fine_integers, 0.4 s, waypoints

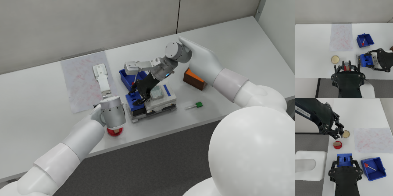R 549 104 122, -5 66 -75, 100 7 0, 44. L 528 218 163, 64 4 -76, 6 -100 0, 18. Camera -76 235 1119, 51 -15 -84, -28 -96 0
54921,10400,12218,-17237,-18498,-6536,4406,52808,21780,16315,-29254,-916,-10702,1786

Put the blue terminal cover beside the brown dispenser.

55208,7562,16511,-17251,-18402,-6631,0,52807,21790,16298,-29265,-901,-10711,0
